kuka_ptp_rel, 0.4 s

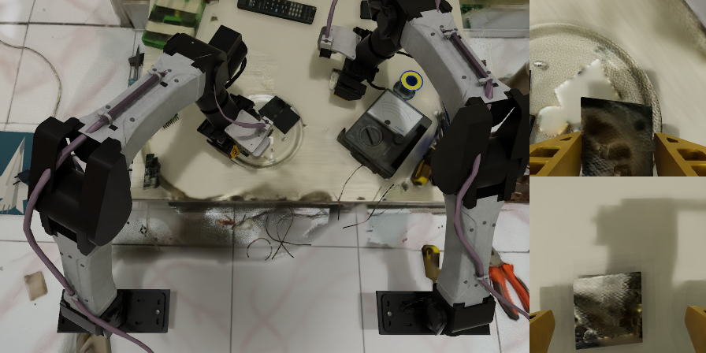R joints 12 140 123 -61 -14 -59, 499 -157 40, 13 29 -95, 95 -30 4, 84. L joints -28 126 100 -68 24 101, 333 63 52, -23 -33 -92, -79 61 -2, 43. Camera 83 16 743, 25 0 -97, 1 -100 0

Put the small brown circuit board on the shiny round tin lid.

R: PTP_REL {A1 0.03, A2 0.32, A3 0.45, A4 -0.40, A5 -0.03, A6 0.04}
R: GRIP(84.4)
L: PTP_REL {A1 -0.04, A2 -0.01, A3 0.04, A4 -0.14, A5 -0.16, A6 -0.23}
L: GRIP(0.0)
